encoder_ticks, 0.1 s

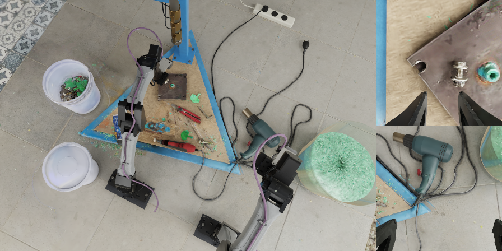R joints -6 80 91 -72 0 0, 317 -261 305, 48 -4 -88, -9 -100 0, 89. L joints 14 147 133 -65 6 22, 529 346 61, 22 -5 -97, -16 -99 1, 29. Camera 77 -31 1291, 23 11 -97, 44 -90 0
1979,2958,3085,1224,2046,2044,89,2207,3715,3564,1308,2111,2304,29

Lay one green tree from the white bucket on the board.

1979,2958,3085,1224,2046,2044,90,2268,3613,3504,1313,2118,2336,29
